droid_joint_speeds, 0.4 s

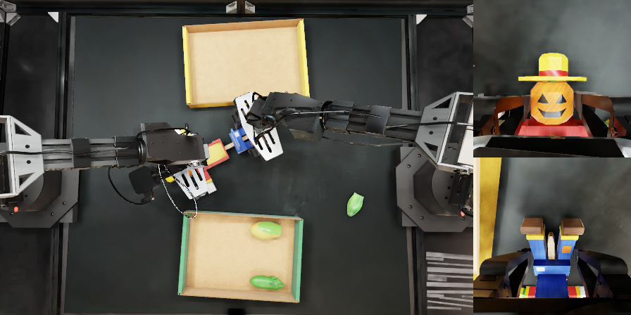R joints -18 24 10 10 46 130, 108 -18 20, -10 20 -98, -90 -44 0, 53. L joints 7 20 19 -3 68 163, 34 127 22, -12 24 -96, 89 46 1, 42. Camera 1 3 847, 7 0 -100, 1 -100 0

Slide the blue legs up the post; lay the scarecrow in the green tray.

[0.05, 0.07, -0.11, -0.02, 0.04, 0.07, 0.30, 0.00, 0.00, 0.00, -0.01, 0.01, -0.01, 0.56]
